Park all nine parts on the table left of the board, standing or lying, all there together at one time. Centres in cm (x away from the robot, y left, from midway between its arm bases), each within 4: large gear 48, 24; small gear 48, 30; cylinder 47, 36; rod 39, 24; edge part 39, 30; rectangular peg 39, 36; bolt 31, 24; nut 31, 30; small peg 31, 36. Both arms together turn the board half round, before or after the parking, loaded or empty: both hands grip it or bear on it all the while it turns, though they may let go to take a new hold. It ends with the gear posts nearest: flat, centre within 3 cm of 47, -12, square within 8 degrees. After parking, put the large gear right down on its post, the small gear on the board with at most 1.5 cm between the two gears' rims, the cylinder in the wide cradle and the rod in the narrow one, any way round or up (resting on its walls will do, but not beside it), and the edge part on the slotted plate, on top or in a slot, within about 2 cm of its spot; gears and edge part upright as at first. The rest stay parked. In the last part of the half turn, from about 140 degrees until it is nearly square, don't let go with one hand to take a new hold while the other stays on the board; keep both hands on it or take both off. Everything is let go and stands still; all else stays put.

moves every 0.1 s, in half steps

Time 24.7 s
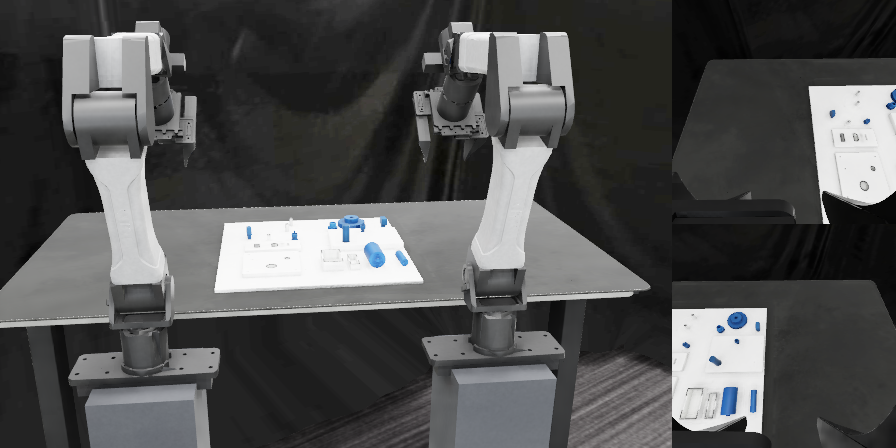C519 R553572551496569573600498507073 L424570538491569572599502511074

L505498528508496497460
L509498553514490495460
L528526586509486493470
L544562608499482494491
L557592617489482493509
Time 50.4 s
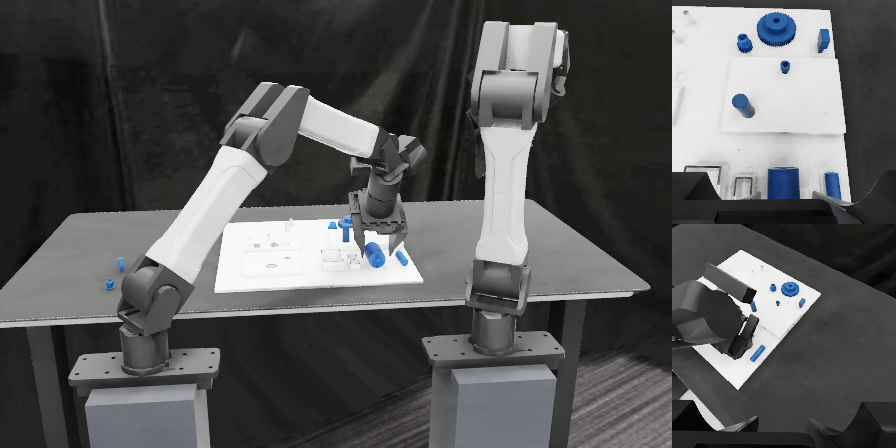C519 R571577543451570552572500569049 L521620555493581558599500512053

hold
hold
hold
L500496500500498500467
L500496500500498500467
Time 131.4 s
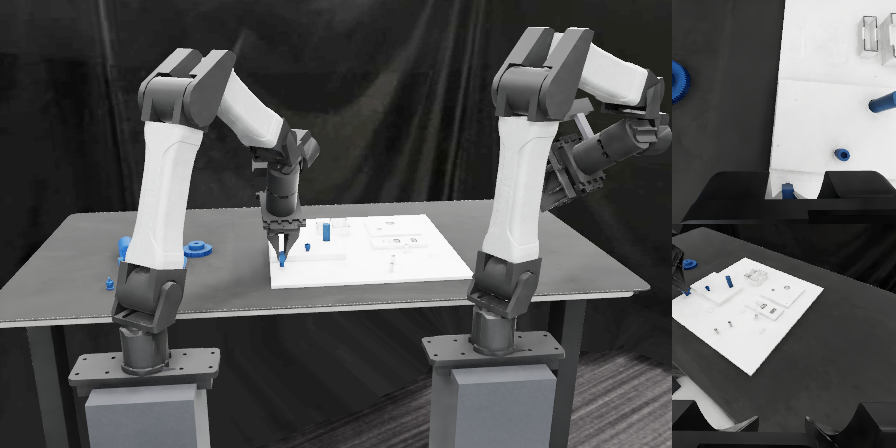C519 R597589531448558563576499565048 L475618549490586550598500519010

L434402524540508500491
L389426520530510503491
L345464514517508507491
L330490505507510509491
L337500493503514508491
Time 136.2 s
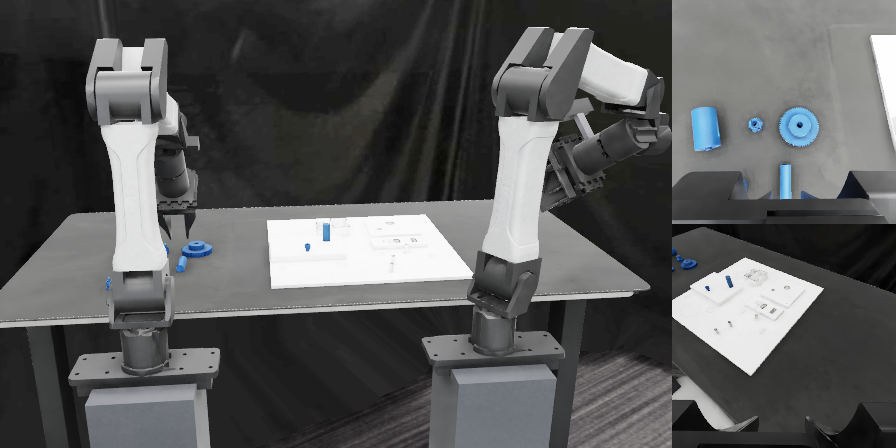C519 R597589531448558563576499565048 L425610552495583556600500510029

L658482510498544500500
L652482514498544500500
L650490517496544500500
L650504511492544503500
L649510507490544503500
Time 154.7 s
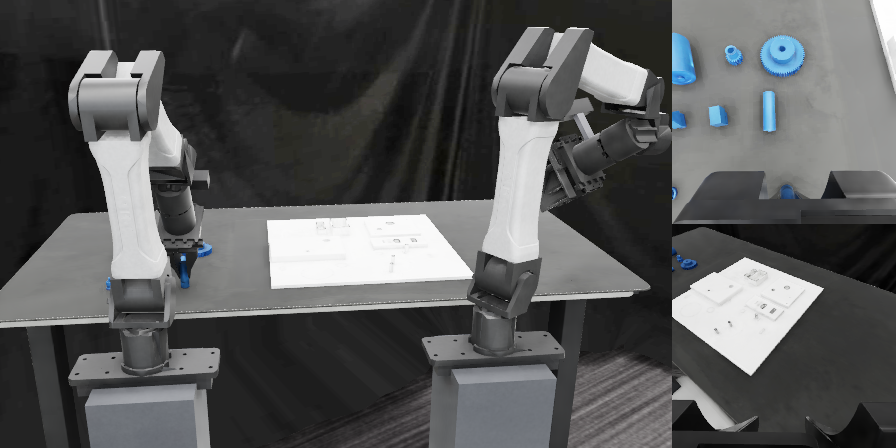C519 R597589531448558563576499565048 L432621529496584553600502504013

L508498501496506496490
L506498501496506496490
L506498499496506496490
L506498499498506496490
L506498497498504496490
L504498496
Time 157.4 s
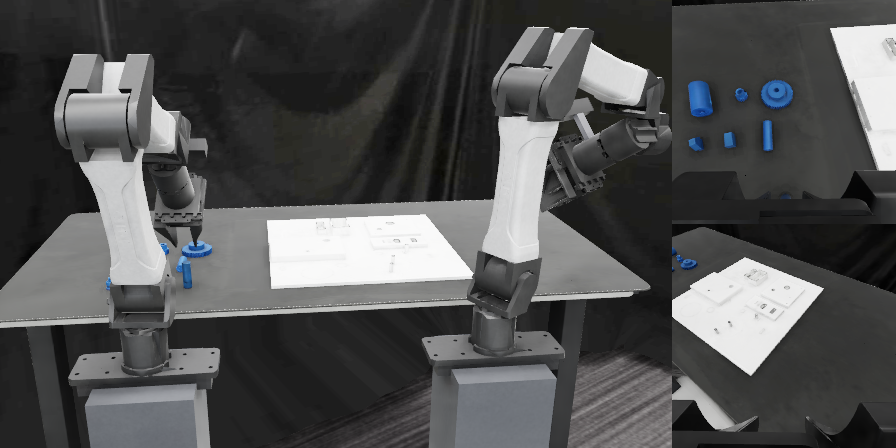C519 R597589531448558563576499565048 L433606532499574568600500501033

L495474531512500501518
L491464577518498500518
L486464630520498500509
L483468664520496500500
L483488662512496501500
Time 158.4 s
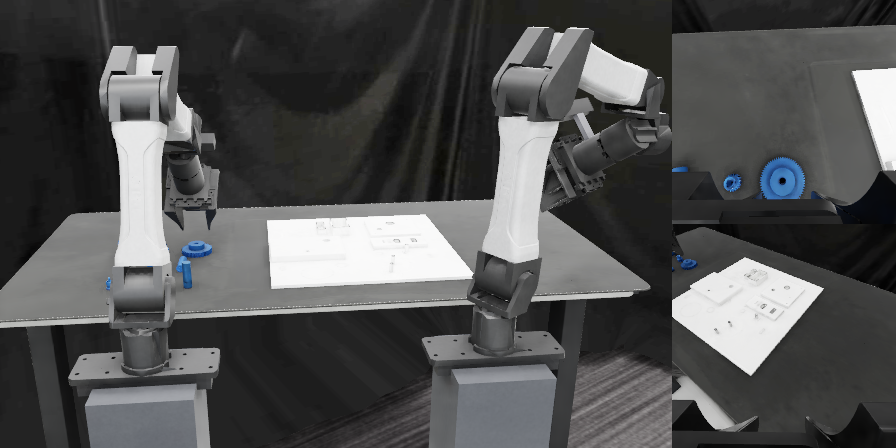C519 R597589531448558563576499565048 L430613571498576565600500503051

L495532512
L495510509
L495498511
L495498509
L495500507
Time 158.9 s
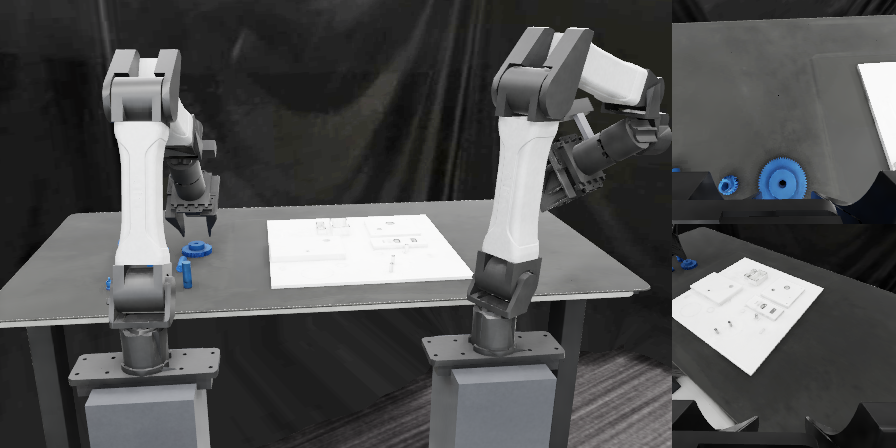C519 R597589531448558563576499565048 L430615571498577564600500503051

L495502507
L497502506
L499502506
L501500506
L501498506
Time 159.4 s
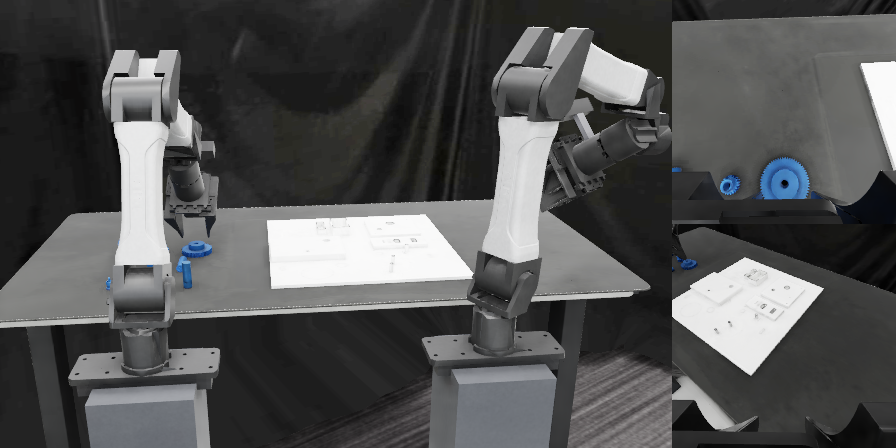C519 R597589531448558563576499565048 L429615571498577563600500504051

L501498506
L500498504
hold
hold
hold
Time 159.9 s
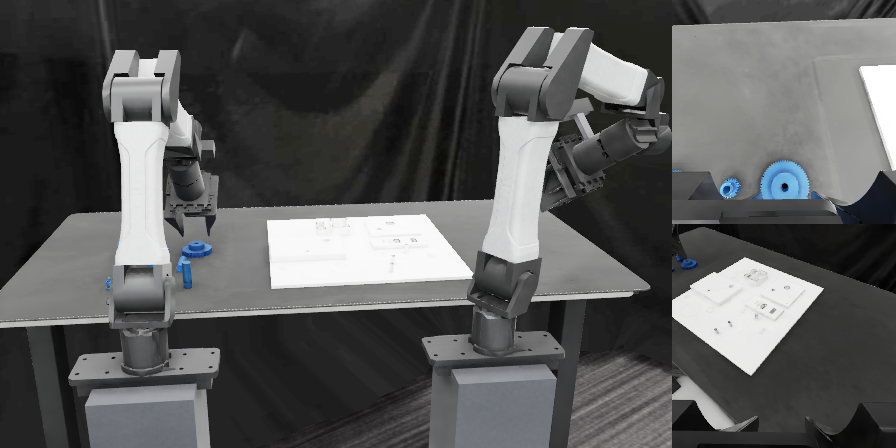C519 R597589531448558563576499565048 L429615572498577564600500504051

hold
L499508508498500500500
L497516516
L497530514494500499500
L496538504490500499500
L498534496490500499500
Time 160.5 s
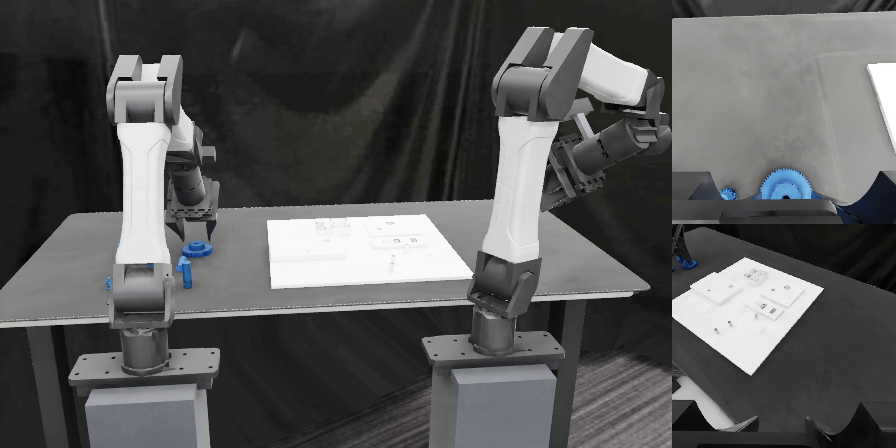C519 R597589531448558563576499565048 L429620575498578562600500504051

L499526492492500501500
L499512492
L499506494
L501504494
L501504494
L501504494
L501504494
L501504494
L501504494
L501504494
L501504494
L501504494
L501504494
L501504494
L502504496498500500468
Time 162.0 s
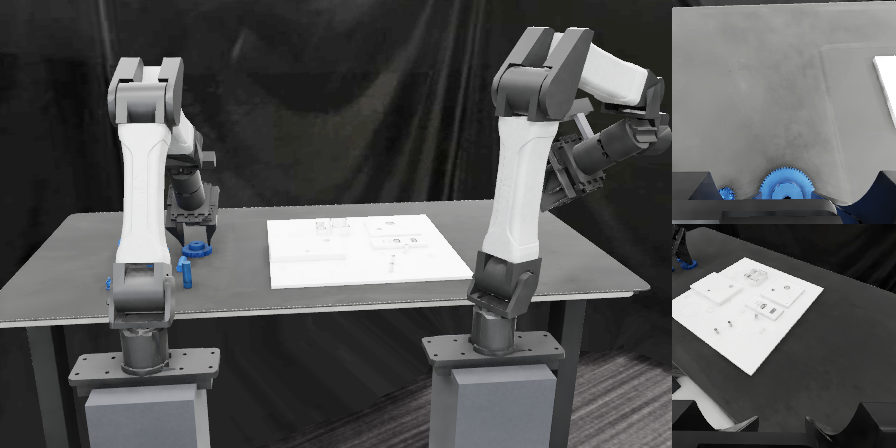C519 R597589531448558563576499565048 L429622574498579561600500504044

L502504496498500500468
L502502498498500500481
L500502498498500500489
L500502498498500500489
L500502498498500500489
L500486498502500500490
L500470500506500499490
L506432501516502501490
L514394503526504500490
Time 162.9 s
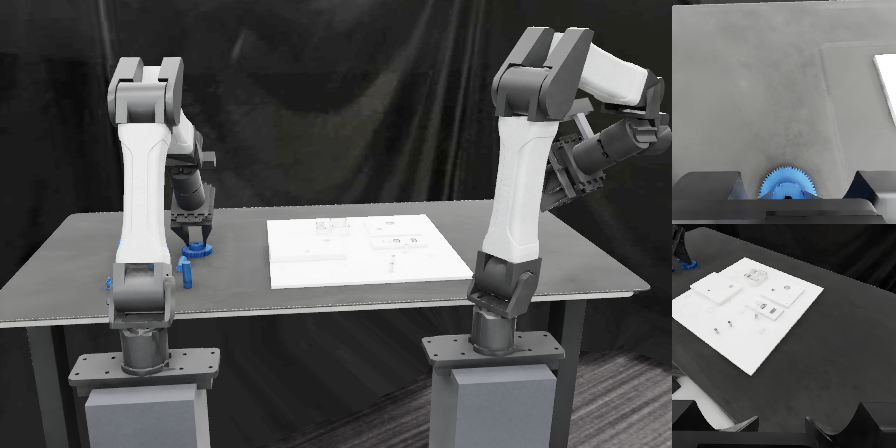C519 R597589531448558563576499565048 L429620574498579561600500504030

L552386497532512499490
L590394494534522499490
L635432482526532500490
L658466476518536498490
L662480467512538499490
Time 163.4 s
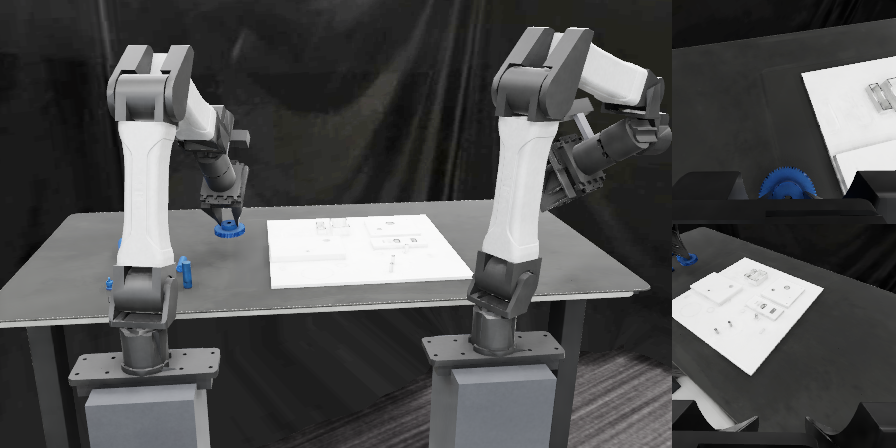C519 R597589531448558563576499565048 L450610570510573567599500486030

L655478464512536497490
L652470466516534497490
L650468466516534495490
L652466468515534493490
L652466472515534493490
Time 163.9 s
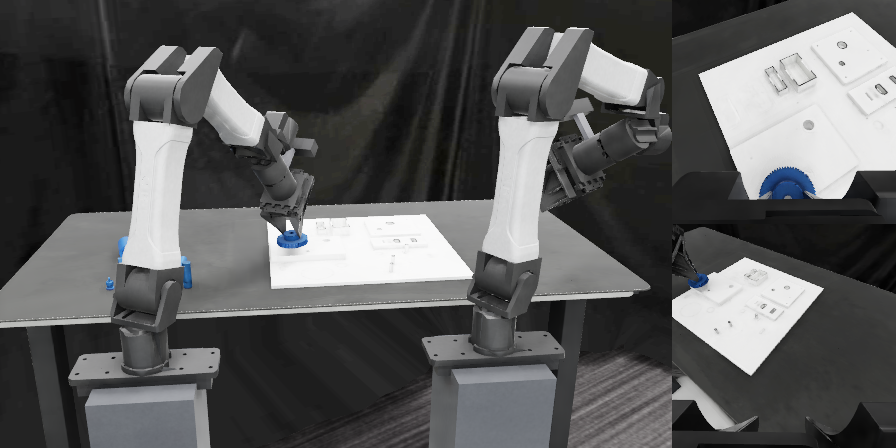C519 R597589531448558563576499565048 L483611560528574561591500458030

L655466478515534491490
L659466486517534490490
L664472487515534491490
L663478483513536491490
L649488486509532491490
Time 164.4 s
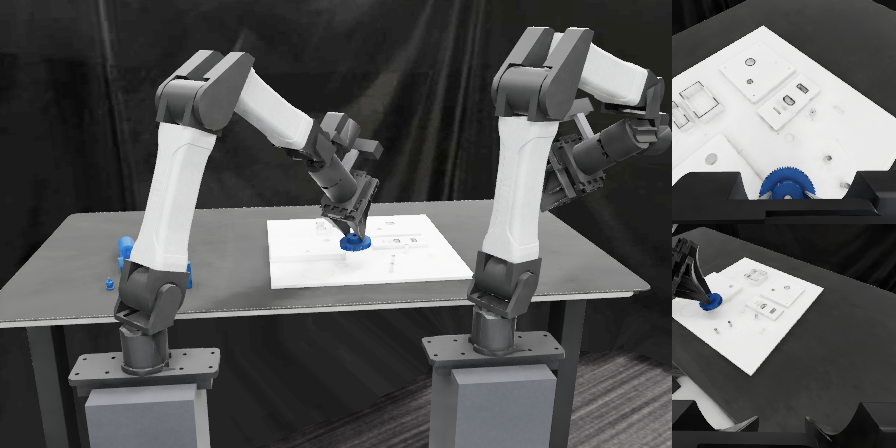C519 R597589531448558563576499565048 L511610554543572555579500438030

L635496488507530493490
L588510496504520496490
L550522499500512500490
L520516500500506500490
L511504505
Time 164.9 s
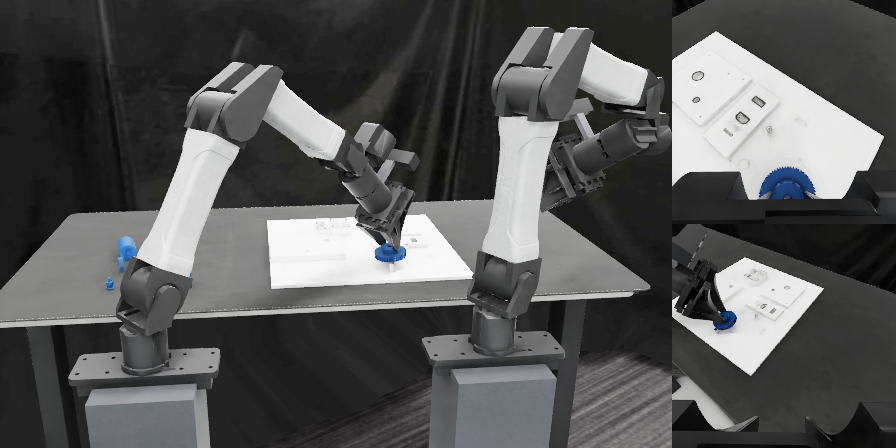C519 R597589531448558563576499565048 L528615551549572549571500429030

L509490505504504496490
L509486505504504496490
L509486505504504496490
L509486505504504496490
L509486505504502496490
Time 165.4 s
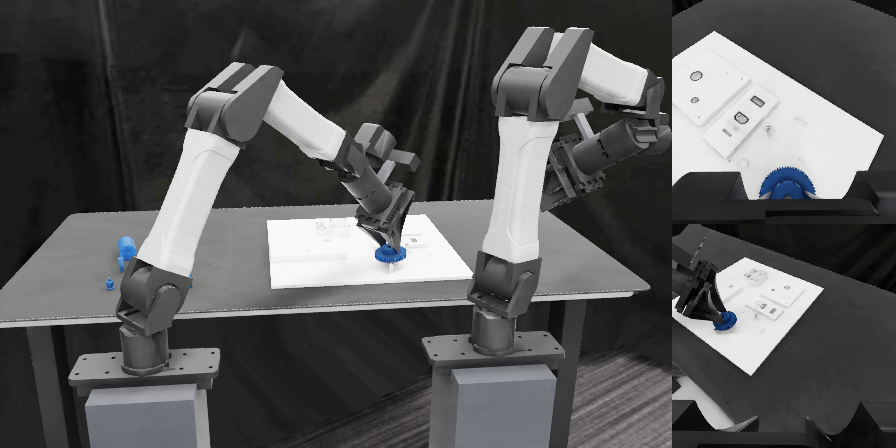C519 R597589531448558563576499565048 L529615551550572549570500428030

L509486505504502496490
L507488505
L506490503
L504492504
L502492504
L502492504
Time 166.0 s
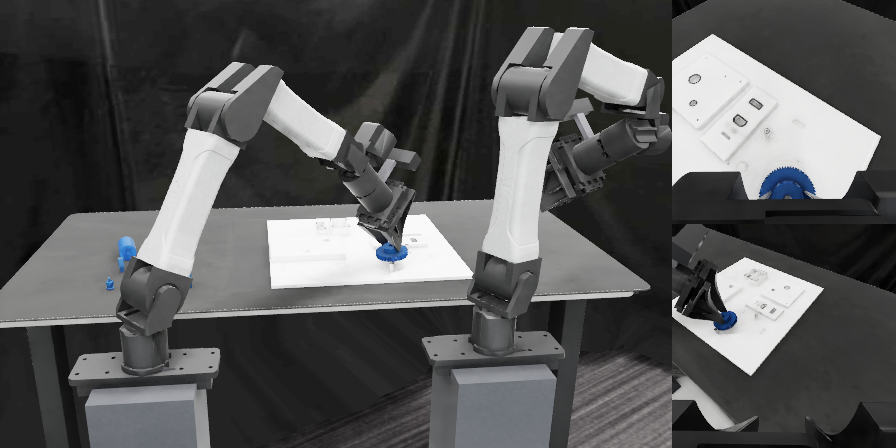C519 R597589531448558563576499565048 L529614551550571549569500428030

L502492504
L502494504
L500496502
L500496502
hold
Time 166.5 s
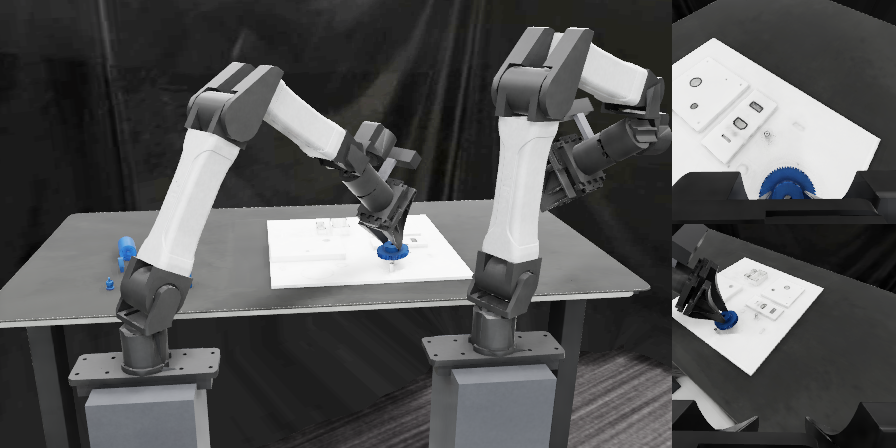C519 R597589531448558563576499565048 L530614552551570549569500428030

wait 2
L496502500
L492506503
L490510503498500502490
L490516499
L490520497
L491522495496500504490
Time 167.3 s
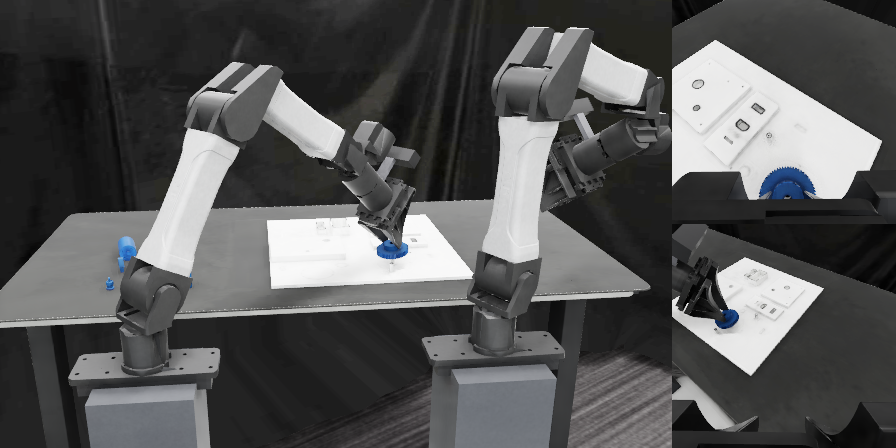C519 R597589531448558563576499565048 L530613553552570550569500428030

L493522495496500504490
L495524494494500505490
L495524494494500505490
L495524494494500505490
L496524496494500505490
L498526496494500505490
L498524498496500504490
L498522498
L498514498
L500512500
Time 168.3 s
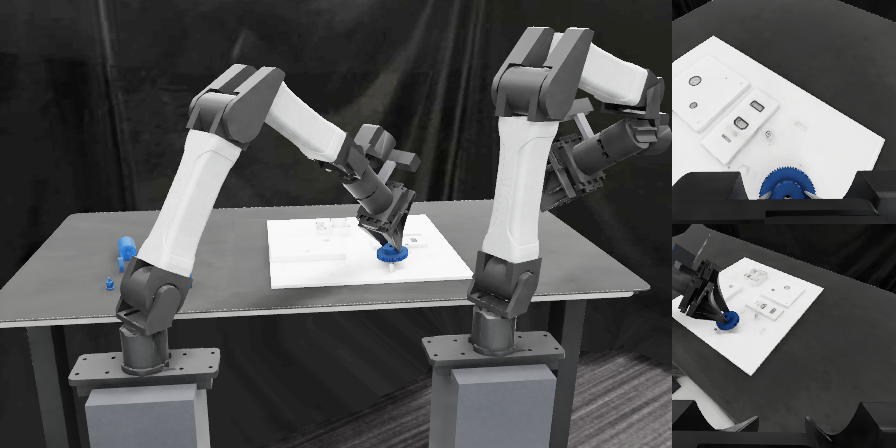C519 R597589531448558563576499565048 L530615552551571549569500428030

L500514498
L498514498
L498514498
L498514498
L498514498
L498514498
L498514498
L498512498
L498510498
L498508496
L498508496
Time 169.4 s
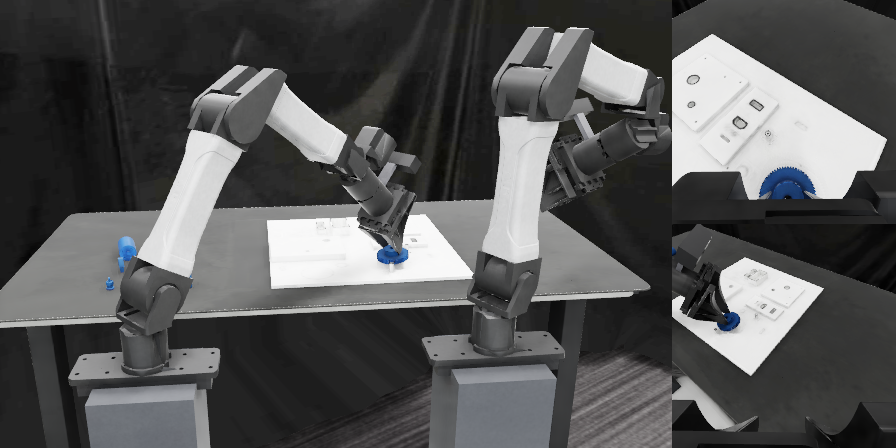C519 R597589531448558563576499565048 L530616553551571549569500428030

L498506496
L498506496
L496504498
L496504498
L496504498
L498504496
L498504496
L498504496
L496504498
L496504498
L493516495491500509490
L493526491485500513490
L498526496485500515490
L502520502487500513490
L502512500491500509519
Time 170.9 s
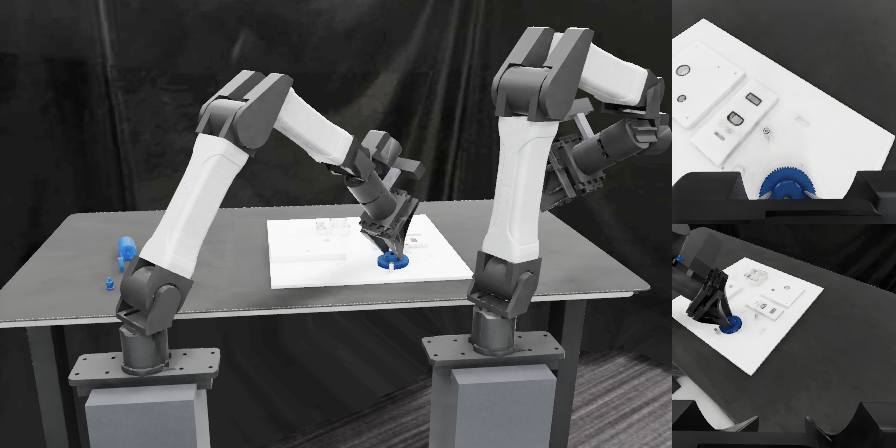C519 R597589531448558563576499565048 L530620553547576545569500428031

L500506500494498505519
L500504500496498502516
hold
hold
hold
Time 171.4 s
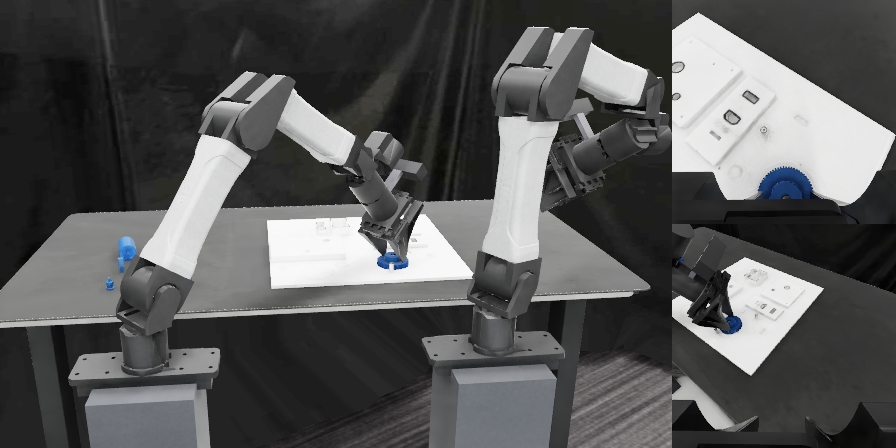C519 R597589531448558563576499565048 L531620553547577544569499427049

L498476502502498500500
L498452500506498495500
L494436501507498493500
L490422501509496491500
L463404509513488489485
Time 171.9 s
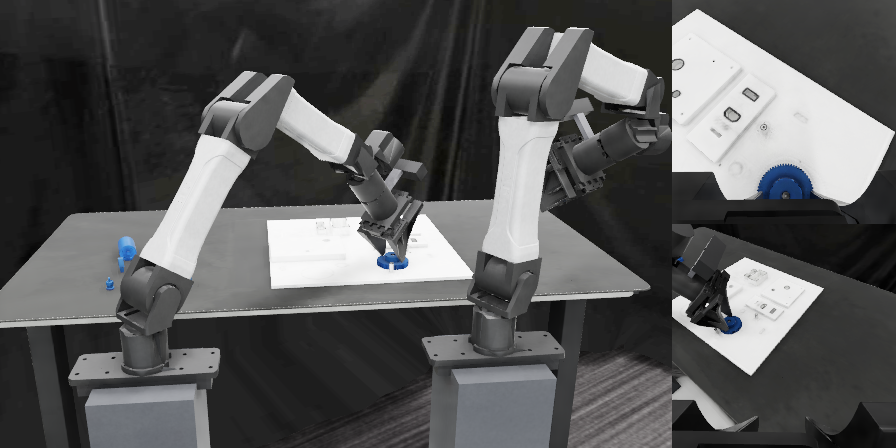C519 R597589531448558563576499565048 L530619552546578543569499427043

L438386520517480484485
L388400530517466486500
L353422541515456489505
L329450540509450493500
L324468534506450495500
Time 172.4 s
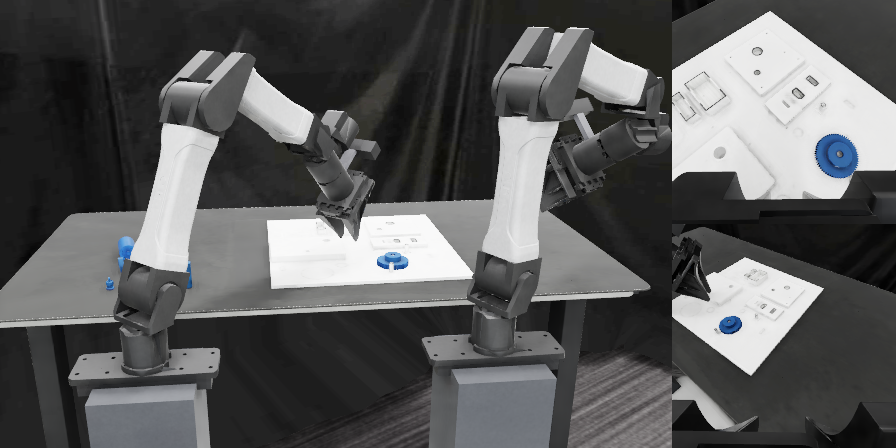C519 R597589531448558563576499565048 L504611555536577552582500442033

L330468529506452495500
L336462529510454495500
L338456531511454493500
L338458529512454495500
L336460529512454495500
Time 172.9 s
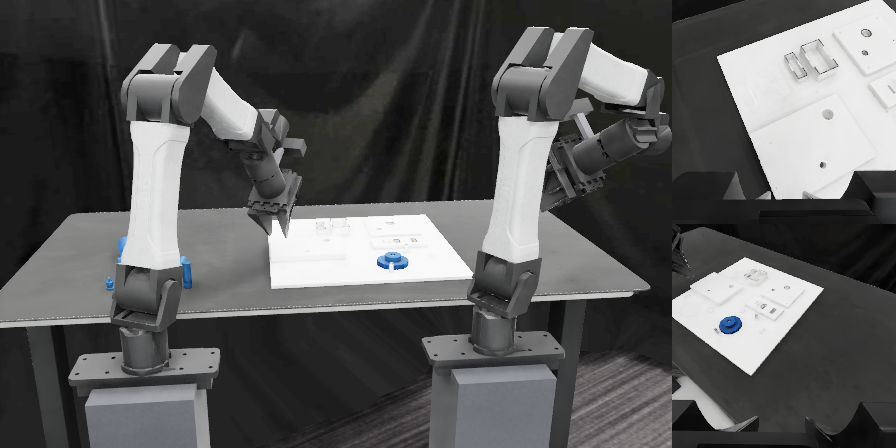C519 R597589531448558563576499565048 L473611560520579558594500466033

L336466525510454497500
L335468521510454497500
L335470519508456497500
L337470515508456497500
L339470517506458499500
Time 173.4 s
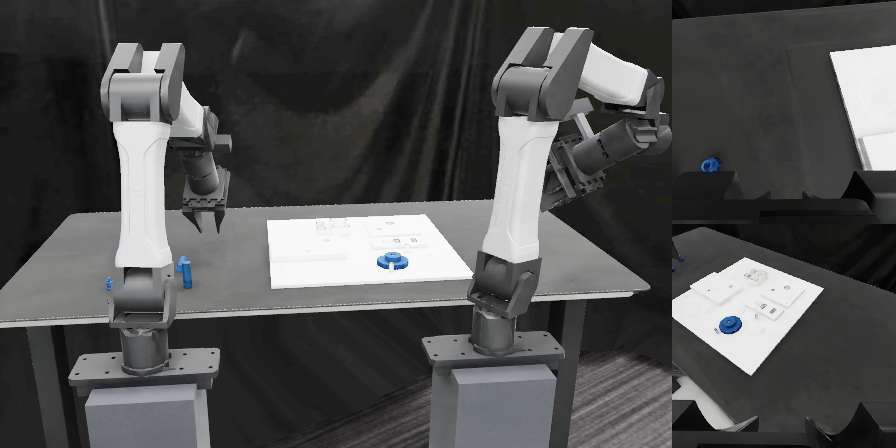C519 R597589531448558563576499565048 L435611564499580561600500501033

L353482521504464500500
L368496530502468498500
L408516526498480498500
L445528515496490498500
L481514508
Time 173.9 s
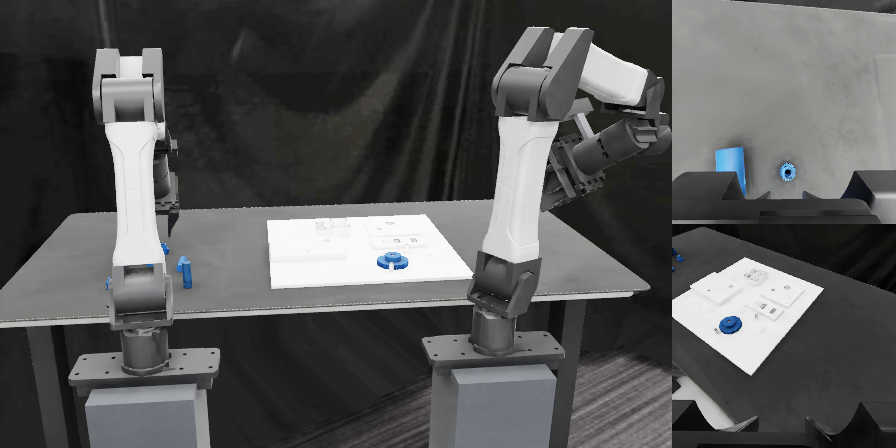C519 R597589531448558563576499565048 L412615567488582556598500520033

L499494508
L501478514508502499500
L499474514508502501500
L499474514508502501500
L499474514508502501500
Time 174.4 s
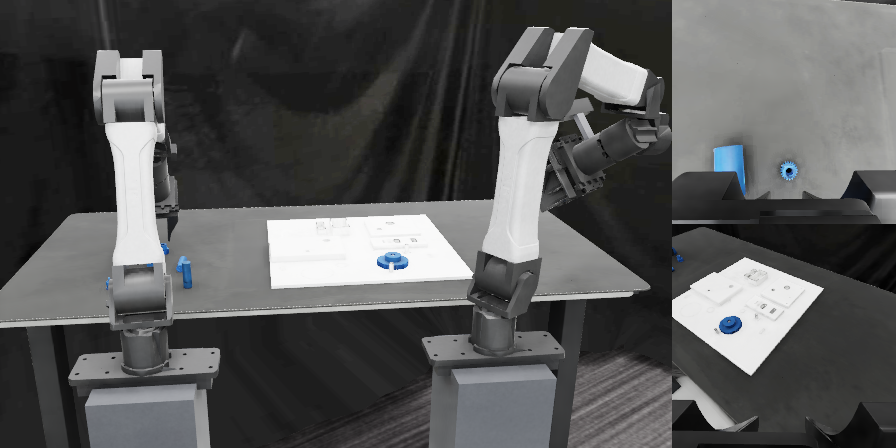C519 R597589531448558563576499565048 L412616567488583555598500520033

L501478512508502501500
L501482510506502499500
L501484508506502499500
L501484508506502499500
L503486506
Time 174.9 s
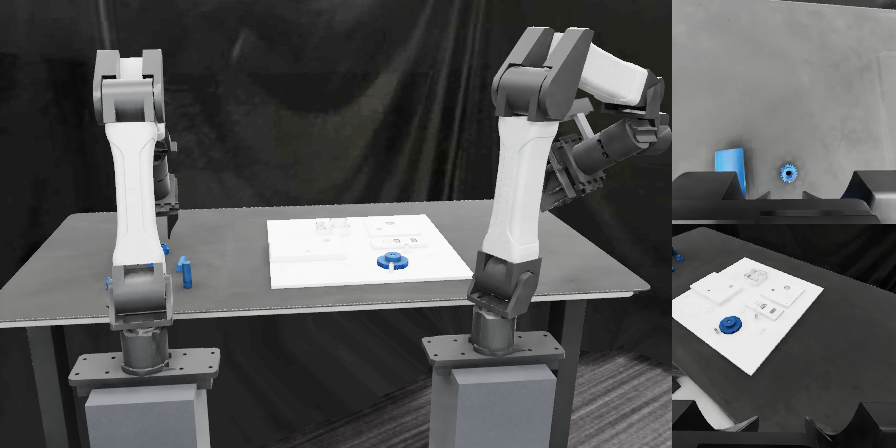C519 R597589531448558563576499565048 L412616568488582556598501520033

L501486506
L501488506
L501488506
L501488506
L498490504
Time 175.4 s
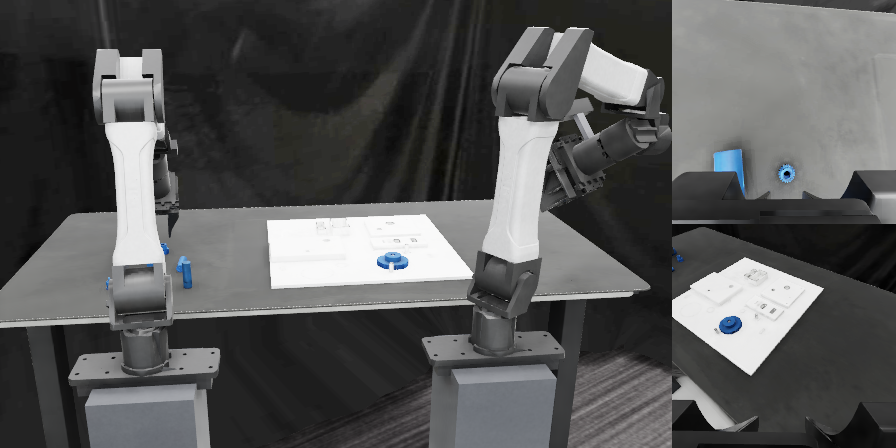C519 R597589531448558563576499565048 L412614568489582557598500519033

L498494504
hold
hold
hold
hold
L497508516
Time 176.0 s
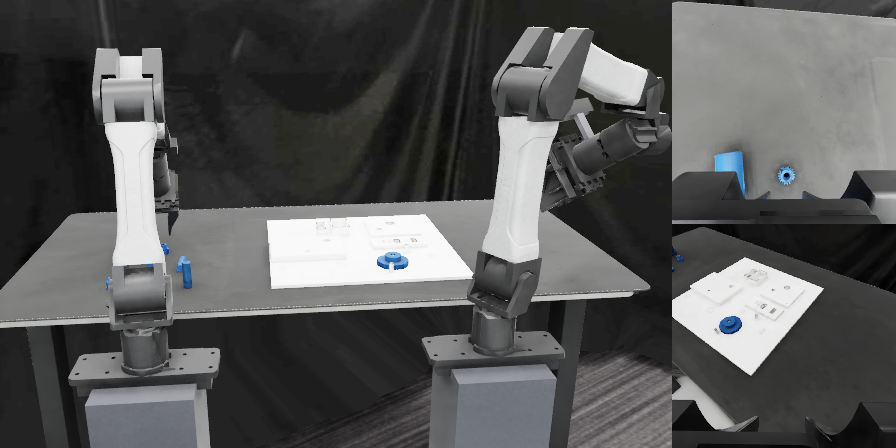C519 R597589531448558563576499565048 L412614569489581558598500519033

L495516535
L495538533494498501500
L498572520486498497500
L501594492478498496500
L504592478476498496500
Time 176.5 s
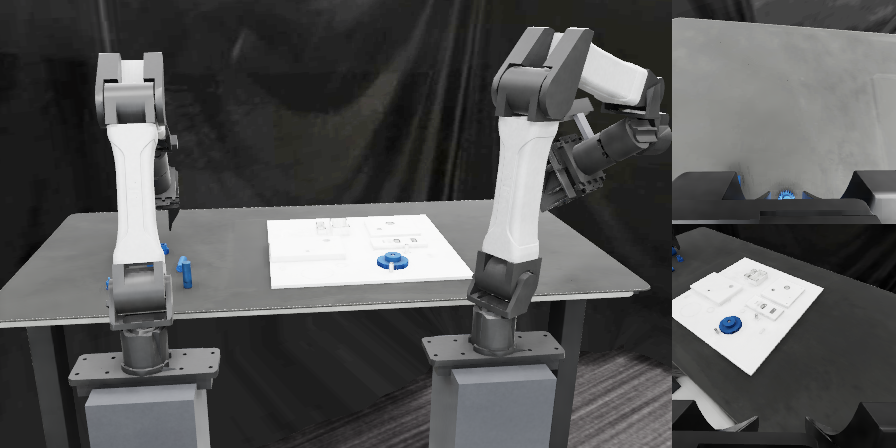C519 R597589531448558563576499565048 L410614575489579560598500519033

L504568478480498498500
L504552480484498497500
L502550480486498497500
L504550480486498497500
L504550480486498497500
L502550480486498497500
